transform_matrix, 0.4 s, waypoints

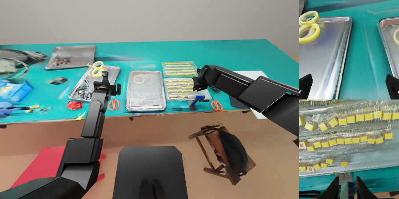R 608 -297 84, 2 1 -100, -7 -100 -1, 23. L 611 270 119, 85 9 -52, 1 -99 -16, 99. Base. Camera 220 24 596, 51 -1 -86, 0 -100 2
right matrix: 0.997 -0.067 0.024 0.608 -0.067 -0.998 0.008 -0.297 0.023 -0.009 -1.000 0.084; gripper: 0.023
left matrix: 0.526 0.012 0.850 0.611 -0.127 -0.988 0.093 0.270 0.841 -0.157 -0.518 0.119; gripper: 0.099
base: 0.000 0.000 0.000

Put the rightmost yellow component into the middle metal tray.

right matrix: 0.997 -0.073 0.020 0.608 -0.073 -0.997 0.002 -0.298 0.020 -0.003 -1.000 0.069
left matrix: 0.527 0.012 0.850 0.611 -0.127 -0.988 0.093 0.270 0.841 -0.157 -0.519 0.119
